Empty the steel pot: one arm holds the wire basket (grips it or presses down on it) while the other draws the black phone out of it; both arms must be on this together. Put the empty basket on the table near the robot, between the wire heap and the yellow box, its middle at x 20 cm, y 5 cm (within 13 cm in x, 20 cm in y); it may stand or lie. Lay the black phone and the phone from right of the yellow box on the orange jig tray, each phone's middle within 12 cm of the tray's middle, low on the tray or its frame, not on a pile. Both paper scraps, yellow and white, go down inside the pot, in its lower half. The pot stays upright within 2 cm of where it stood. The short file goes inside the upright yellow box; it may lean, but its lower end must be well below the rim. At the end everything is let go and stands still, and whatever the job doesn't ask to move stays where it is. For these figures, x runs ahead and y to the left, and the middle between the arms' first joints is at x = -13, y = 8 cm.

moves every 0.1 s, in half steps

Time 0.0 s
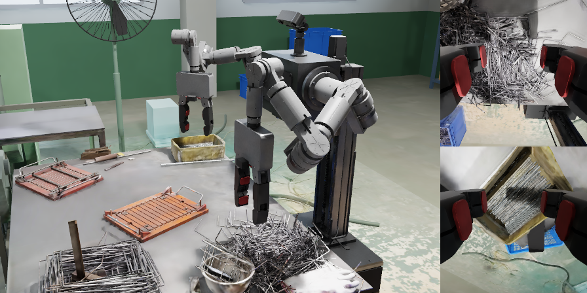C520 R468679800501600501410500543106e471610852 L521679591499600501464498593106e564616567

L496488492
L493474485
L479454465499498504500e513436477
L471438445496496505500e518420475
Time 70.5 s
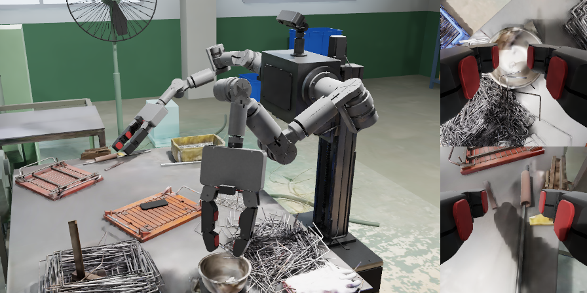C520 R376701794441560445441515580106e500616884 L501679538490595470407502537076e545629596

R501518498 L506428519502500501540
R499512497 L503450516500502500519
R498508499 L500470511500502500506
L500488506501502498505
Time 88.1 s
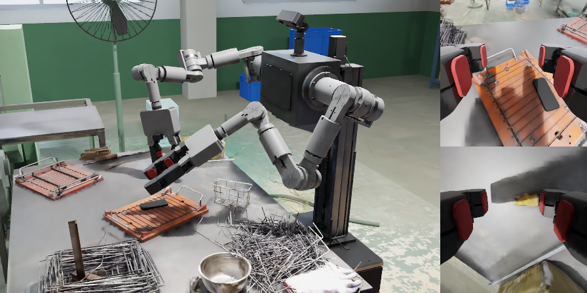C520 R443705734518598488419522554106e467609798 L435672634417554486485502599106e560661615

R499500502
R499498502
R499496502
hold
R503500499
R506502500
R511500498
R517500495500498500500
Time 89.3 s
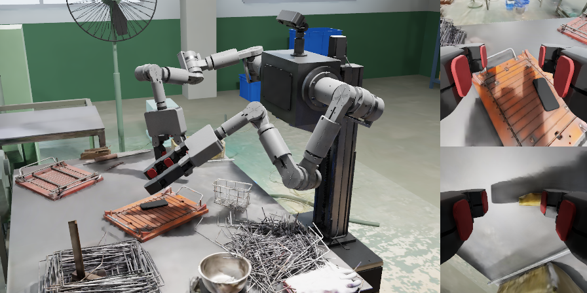C520 R450705731519598489414522546106e467611797 L435672634417554486485502599106e560661615

R533502491501480498500
R535502492500480500500
R535500492500484500500
R535500492500486500500
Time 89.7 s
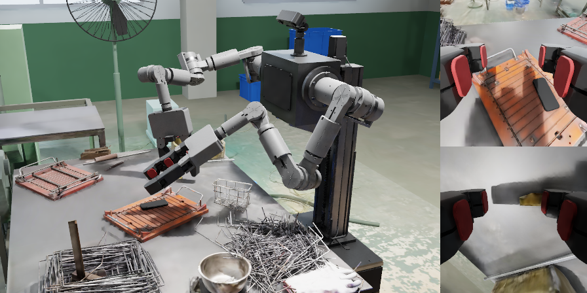C520 R457705729520598492409522534106e468612795 L435672634417554486485502599106e560661615

R535502492500490500500
R535502492
R532502493
R528502493
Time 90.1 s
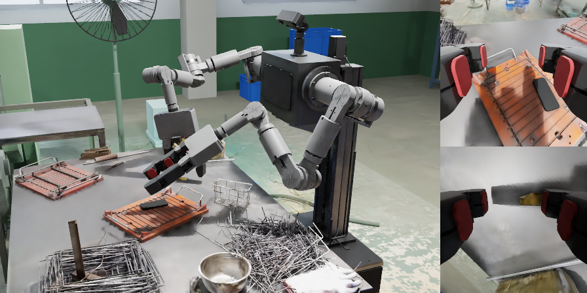C520 R463705727520598492407522531106e469614795 L435672634417554486485502599106e560661615

R518502496
R513502499
R506502500
hold
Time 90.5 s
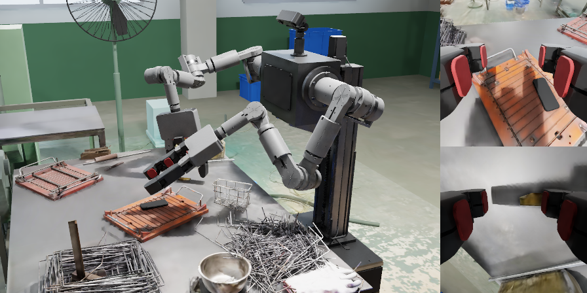C520 R465705726520598492407522531106e469615795 L435672634417554486485502599106e560661615

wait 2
R499500502
R497498503
R492490504 L501500503
R487484506 L500500504e508512524
R479460510496502500500 L502500524499504504500e516520531
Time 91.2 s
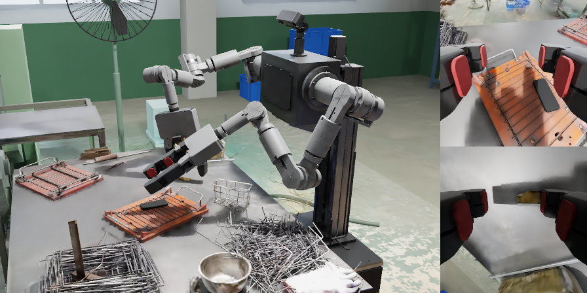C520 R464703728521597492408522531106e468614796 L435671634416553486485502599106e561662617

R472440511490504503500 L504502546500508506500
R470426534486504503500 L508504576499510508500
R472422554484500503500 L510502595498512510500
R478432590486492503500 L512502607498516512500e541532545
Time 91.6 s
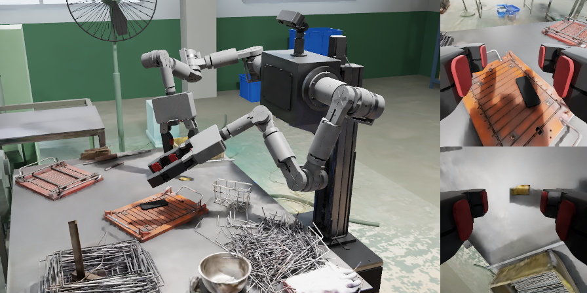C520 R458688736519597482407523529106e465611810 L436672651412547493493502600106e567667623

R485444612489486502500 L512502607497516514500e552536555
R487454629491482501500 L512502611497516514500
R490456633489480500500 L514502612498516512500
R493458634489480500500 L517504611500514513500e587528594
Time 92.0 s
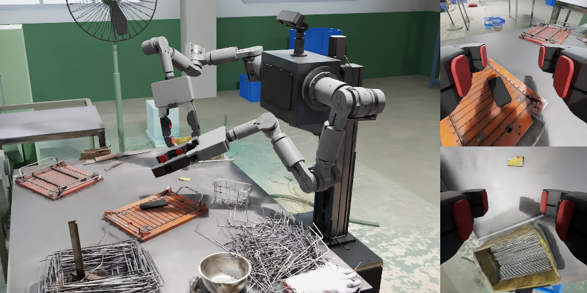C520 R455677762520595477404524514106e465608834 L439672674408538502504504600106e580674637

R493462634491482501500 L519508611500514513500
R500472634491490501500 L521512610500514511500
R507482632489498502500 L520510608502514511500
R518496632489508502500e582486647 L522512608502514511500
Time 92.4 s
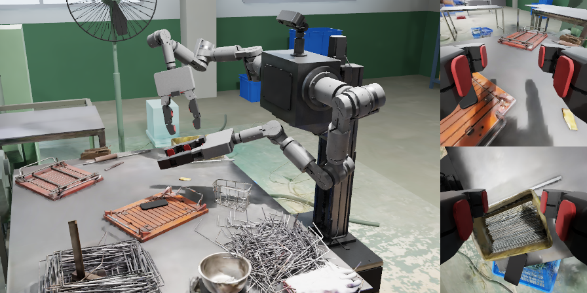C520 R456672789520594471403523506106e475606859 L443674697405530512514504599106e596676651

R523504630490514503500e606476647 L522512608502514511500
R525506630490518503500 L523514606502512511500
R525508630490518505500 L524516603500512511500
R526508631488518504500 L532530586501510509500
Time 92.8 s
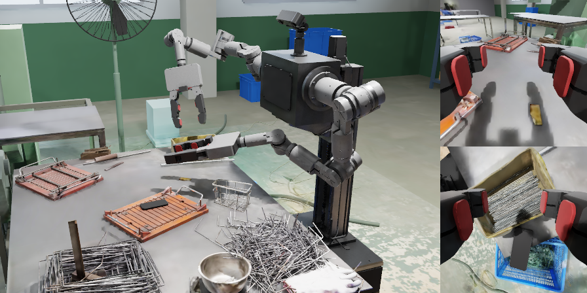C520 R461674816514591461403521515106e500598885 L448678719405522521523504597106e604676655

R525508630489518502500 L537542567501508509500
R524508632490520503500 L545564546501506509500
R525508629490520503500 L548574532499504508500e540506483
R524514620490518503500 L544576520499504508500e526506482
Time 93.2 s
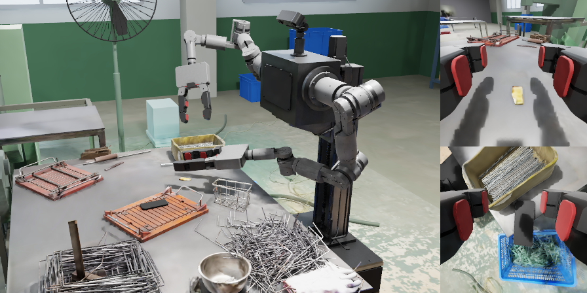C520 R466676843506588453406521526106e525586894 L457692728405517525526504597106e610677652

R523520611490514503500 L536572518501502509500
R522538585492510504500 L523560508499502508500
R522556561495508502500 L511548498499500508500
R519562537 L507532498e492500497
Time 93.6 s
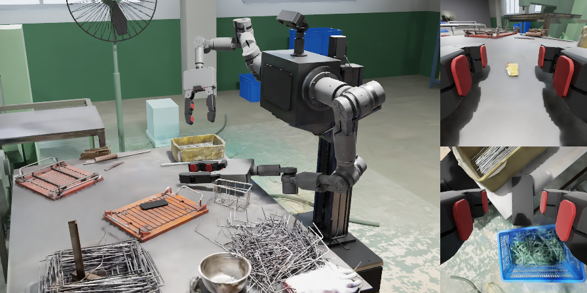C520 R471686860502586449407521532106e532584894 L461705729404512525526505596106e607678647

R515566523 L502516501500500504500e505498508
R509548510 L501506503
R504530506
R502512501
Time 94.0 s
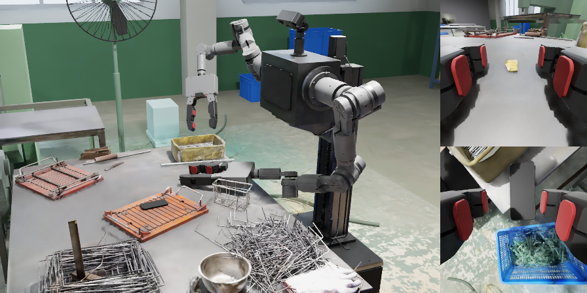C520 R472694862502586449407521532106e532585894 L462706729404511526526505596106e608678648

Le512498509
Le512498509
hold
hold
